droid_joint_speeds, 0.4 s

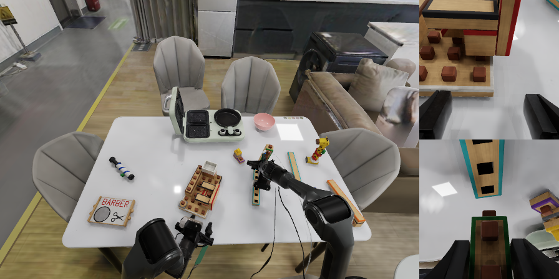R joints 15 114 -76 -49 22 -105, 504 -201 86, 68 -10 -72, 26 96 12, 31. L joints -60 110 -14 -32 -65 -2, 259 85 29, 81 -37 -45, -41 -91 1, 59. Camera -74 79 875, 69 -4 -73, -3 -100 2

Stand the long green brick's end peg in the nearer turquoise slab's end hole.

[0.03, 0.05, 0.00, -0.05, 0.00, -0.05, 0.80, 0.00, -0.01, 0.00, 0.00, 0.00, 0.00, 0.29]
